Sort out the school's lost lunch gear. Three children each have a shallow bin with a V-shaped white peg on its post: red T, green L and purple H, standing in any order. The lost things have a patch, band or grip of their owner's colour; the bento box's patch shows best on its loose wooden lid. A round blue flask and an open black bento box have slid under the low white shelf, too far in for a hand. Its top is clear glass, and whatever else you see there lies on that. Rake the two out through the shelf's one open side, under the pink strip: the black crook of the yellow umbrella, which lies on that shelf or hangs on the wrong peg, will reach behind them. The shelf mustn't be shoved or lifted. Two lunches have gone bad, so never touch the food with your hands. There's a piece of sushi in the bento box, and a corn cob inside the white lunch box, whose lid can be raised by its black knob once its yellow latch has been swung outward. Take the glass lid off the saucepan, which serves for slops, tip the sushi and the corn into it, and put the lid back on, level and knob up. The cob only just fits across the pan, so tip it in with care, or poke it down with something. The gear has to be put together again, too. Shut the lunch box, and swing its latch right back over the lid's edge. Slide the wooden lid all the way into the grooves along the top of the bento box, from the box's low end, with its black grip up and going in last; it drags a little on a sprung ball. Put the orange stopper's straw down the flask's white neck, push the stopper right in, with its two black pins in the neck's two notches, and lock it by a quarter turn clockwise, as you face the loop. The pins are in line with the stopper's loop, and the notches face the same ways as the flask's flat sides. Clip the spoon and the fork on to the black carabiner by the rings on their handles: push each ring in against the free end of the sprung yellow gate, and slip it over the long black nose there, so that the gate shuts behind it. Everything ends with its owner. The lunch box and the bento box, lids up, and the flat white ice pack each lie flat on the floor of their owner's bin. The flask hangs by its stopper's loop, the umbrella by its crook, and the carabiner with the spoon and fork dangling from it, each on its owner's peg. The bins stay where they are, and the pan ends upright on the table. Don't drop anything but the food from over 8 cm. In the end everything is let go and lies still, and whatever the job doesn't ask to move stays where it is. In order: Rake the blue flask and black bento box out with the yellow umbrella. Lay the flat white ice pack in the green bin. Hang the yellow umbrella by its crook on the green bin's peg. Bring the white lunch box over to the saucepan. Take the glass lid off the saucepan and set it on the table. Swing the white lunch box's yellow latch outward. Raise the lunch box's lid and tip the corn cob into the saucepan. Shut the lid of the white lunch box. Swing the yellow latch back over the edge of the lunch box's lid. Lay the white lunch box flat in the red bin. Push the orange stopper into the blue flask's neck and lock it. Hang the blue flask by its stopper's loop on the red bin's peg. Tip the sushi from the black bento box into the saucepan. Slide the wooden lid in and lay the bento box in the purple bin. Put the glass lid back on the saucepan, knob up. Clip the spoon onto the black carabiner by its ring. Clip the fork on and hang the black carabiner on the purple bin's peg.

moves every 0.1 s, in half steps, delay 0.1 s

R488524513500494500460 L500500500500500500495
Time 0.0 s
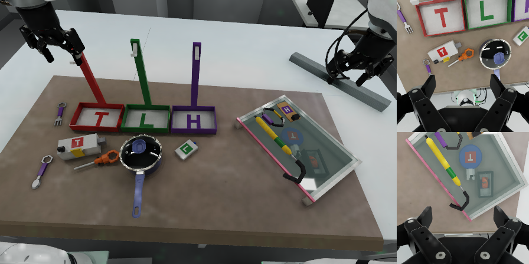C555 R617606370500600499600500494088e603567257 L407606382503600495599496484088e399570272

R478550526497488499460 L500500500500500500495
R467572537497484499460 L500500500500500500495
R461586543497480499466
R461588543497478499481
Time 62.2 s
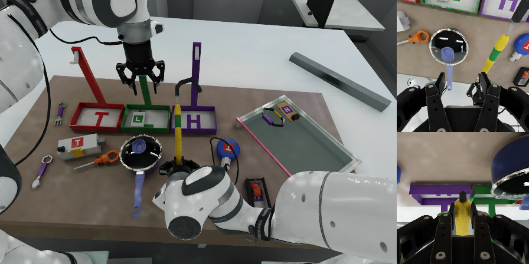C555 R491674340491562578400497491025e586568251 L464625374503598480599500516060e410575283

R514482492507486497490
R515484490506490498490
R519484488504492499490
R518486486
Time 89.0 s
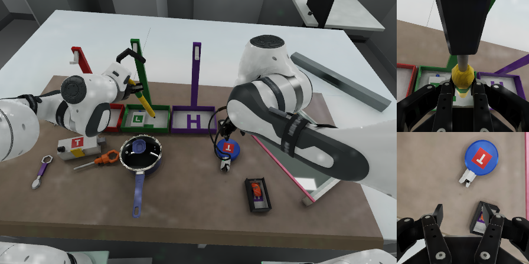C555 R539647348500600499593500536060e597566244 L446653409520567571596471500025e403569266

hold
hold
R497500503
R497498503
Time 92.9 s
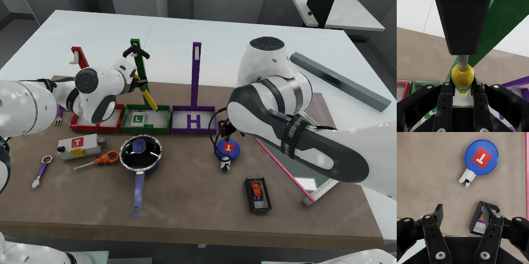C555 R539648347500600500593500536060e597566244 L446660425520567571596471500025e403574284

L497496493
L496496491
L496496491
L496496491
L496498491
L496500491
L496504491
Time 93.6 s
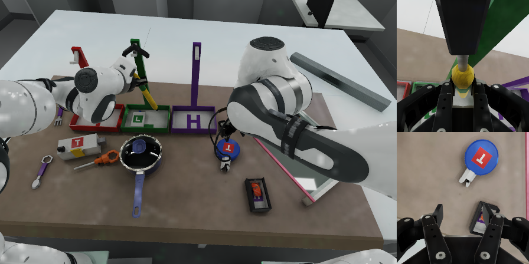C555 R539648347500600500593500536060e597566244 L446659425520566572596471500025e403574284

L497506493
L498504494
L499502496
hold
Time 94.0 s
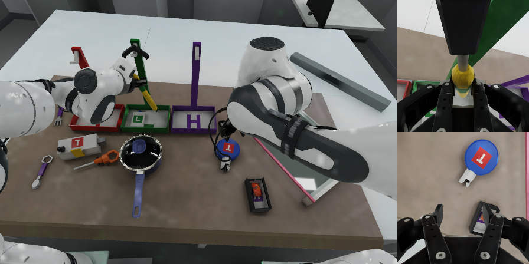C555 R539648347500600500593500536060e597566244 L446660424520567572596471500025e403574283

hold
hold
hold
R500500500500498500516 L499500503500500500540
R500500500500498500516 L499500503500500500540
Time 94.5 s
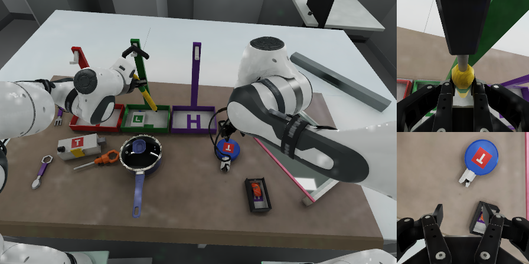C555 R539648347500600500593500536060e597566244 L446660424520567572596471500025e403573283

R500500500500498500516 L499500503500500500540
L501500502500500500540
L501502502500500500540
L501504502500500500531
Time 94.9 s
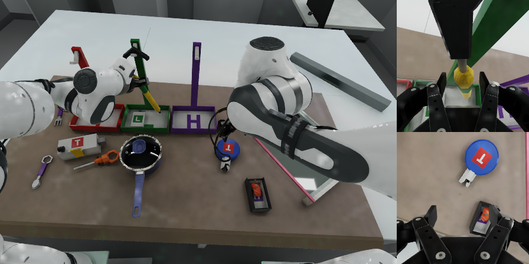C555 R539648347500600500593500536076e597566244 L446660424520567572596471500063e403573283

L501504502500500500519
L501504502500500500507
hold
L504504500
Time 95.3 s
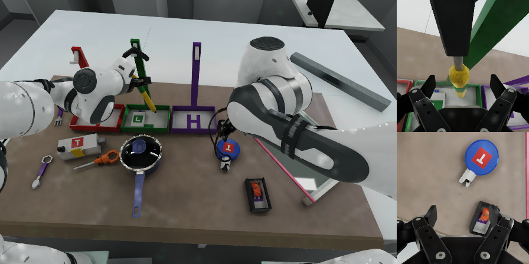C555 R539648347500600500593500536076e597566244 L445660424520567572596471500088e403573283

L504504500
L503504501
hold
hold
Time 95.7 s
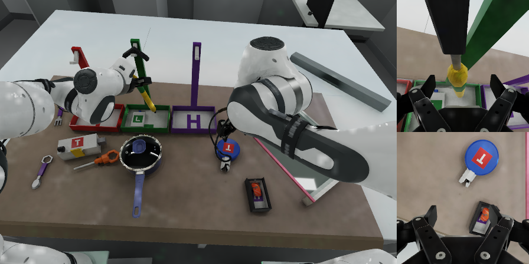C555 R539648347500600500593500537076e597566244 L446660424520567572596471500088e403573283

hold
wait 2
L500496472
L497492443
L496488437
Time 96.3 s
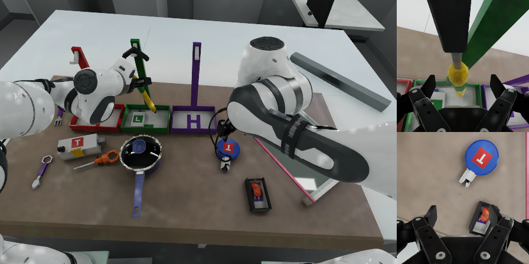C555 R539648347500600500593500537076e597566244 L446660423520567571596471500088e403573282

L492476415
L488468401
L488468410
L479474405499496496500
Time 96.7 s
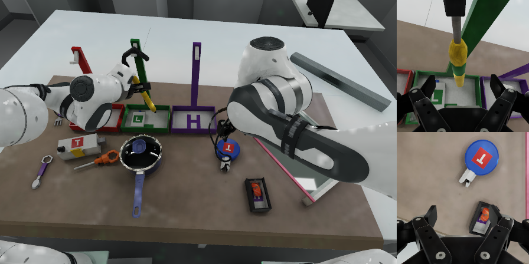C555 R539648347500600500593500537076e597566244 L446660415520567571596471500088e402571276

L472480403495492493500
L454494411485486484500
L439504417478480478500
L425512426473476474500e444494425
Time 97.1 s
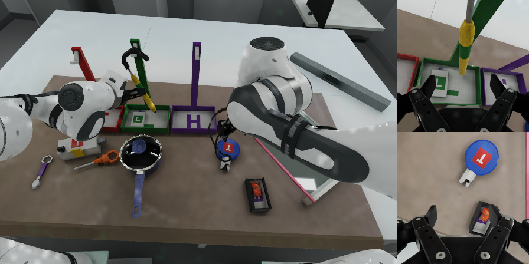C555 R539648347500600500593500537076e597566244 L442659404520569570594467506088e399569265

L420516435471474471500e444498434
L420518439471476471500
L423518442471476471500
L424518444470476469500
